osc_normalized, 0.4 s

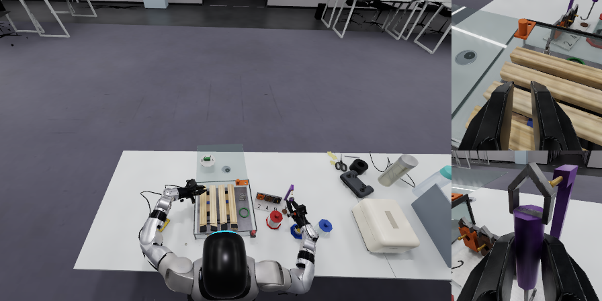R 330 -329 121, 96 25 -9, 26 -97 0, 17. L 383 87 162, 37 -85 -38, -91 -41 1, 13. Camera -108 13 1027, 65 -3 -76, -3 -100 2

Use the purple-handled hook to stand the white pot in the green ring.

[-0.024, 0.009, 0.034, 0.000, 0.000, 0.000, 1.00, 0.000, 0.000, 0.000, 0.000, 0.000, 0.000, 0.72]
